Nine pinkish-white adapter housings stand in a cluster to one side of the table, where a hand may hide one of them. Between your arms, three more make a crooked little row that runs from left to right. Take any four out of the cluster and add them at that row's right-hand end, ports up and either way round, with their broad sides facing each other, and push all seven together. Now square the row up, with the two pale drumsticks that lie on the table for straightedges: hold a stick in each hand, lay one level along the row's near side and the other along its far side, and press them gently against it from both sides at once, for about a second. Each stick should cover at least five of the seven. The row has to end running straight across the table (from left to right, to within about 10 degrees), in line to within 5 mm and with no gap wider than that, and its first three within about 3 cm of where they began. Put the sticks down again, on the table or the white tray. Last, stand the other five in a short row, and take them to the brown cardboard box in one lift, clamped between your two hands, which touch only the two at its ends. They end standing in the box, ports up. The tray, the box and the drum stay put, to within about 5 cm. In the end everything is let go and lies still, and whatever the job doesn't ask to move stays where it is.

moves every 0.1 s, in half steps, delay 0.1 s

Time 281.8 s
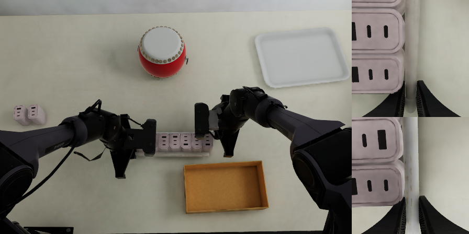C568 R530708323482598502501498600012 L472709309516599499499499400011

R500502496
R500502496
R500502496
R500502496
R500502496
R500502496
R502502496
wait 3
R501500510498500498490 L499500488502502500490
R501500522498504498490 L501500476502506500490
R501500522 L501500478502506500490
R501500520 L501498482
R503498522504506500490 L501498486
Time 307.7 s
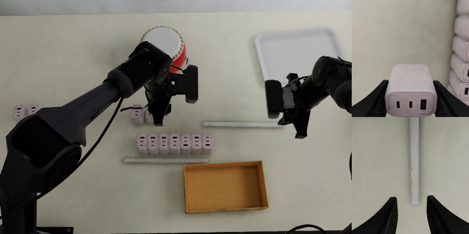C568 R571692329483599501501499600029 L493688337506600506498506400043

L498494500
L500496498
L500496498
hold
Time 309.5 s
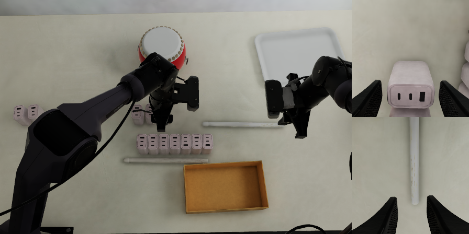C568 R571692329483599501501499600029 L493703337500600501498501400060

L472422500504498498500
L452416501506498496500
L406448500502498498500
L366482500494496500500
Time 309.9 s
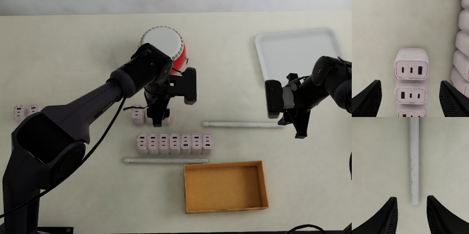C568 R571692329483599501501499600029 L490691338502600504499504400060

L342502499492496500500
L342506499496496498500
L348502499500496494500
L350500501502496492500
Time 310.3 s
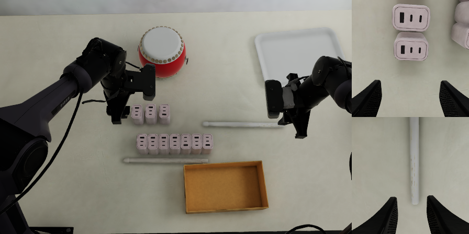C568 R571692329483599501501499600029 L464689337500600500502500400060

L350500501502498492500
L348500501504498492500
L348500499504498494500
L348500497502498494500
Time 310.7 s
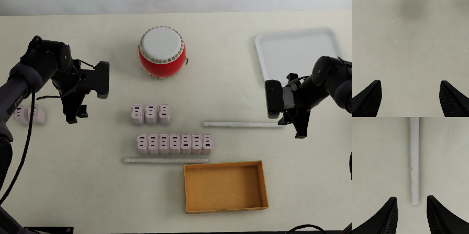C568 R571692329483599501501499600029 L438688337503600500505500400060

L350500497502498494500
L349500495502496494500
L362510496502498494500
L372520498500498494500
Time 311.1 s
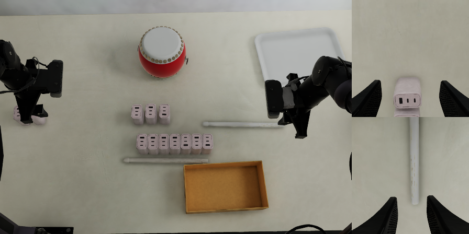C568 R571692329483599501501499600029 L413687338505600502508502400060

L388538497498500494500
L398552496498500494500
L436540498
L468524502
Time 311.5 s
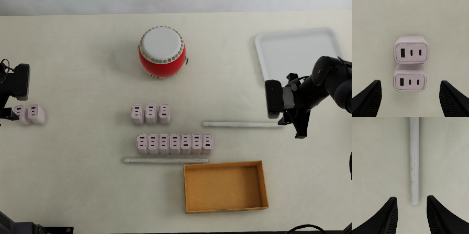C568 R571692329483599501501499600029 L394692337507600501509500400060

L492512504
L500508506
L500508506
L500508506
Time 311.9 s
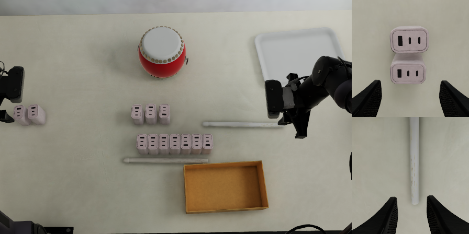C568 R571692329483599501501499600029 L391693336508600500509500400060

L500508504
L500506502
hold
hold
